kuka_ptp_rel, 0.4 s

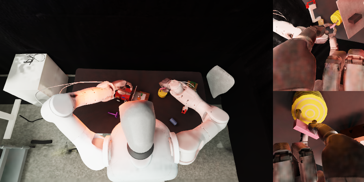R joints 65 -55 11 92 -116 19 -5, 480 -225 84, 0 0 -100, -99 -13 0, 7, tips -46 -85 192, -45 -100 193, -28 -77 96, -8 -81 90, 9 -89 81. L joints 142 -33 -69 114 -25 -15 12, 403 41 243, -25 -63 -73, 97 -11 -23, 18, tips -49 80 193, -49 105 193, -29 79 95, -10 81 92, 9 88 82. Camera -14 21 1248, 38 -2 -92, -5 -100 0

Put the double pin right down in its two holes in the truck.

R: PTP_REL {A1 2.19, A2 -1.85, A3 0.60, A4 2.86, A5 -0.12, A6 1.81, A7 3.40}
R: GRIP(0.0)
L: PTP_REL {A1 4.71, A2 -1.56, A3 -1.34, A4 2.89, A5 -6.41, A6 2.25, A7 6.18}
L: GRIP(20.3)
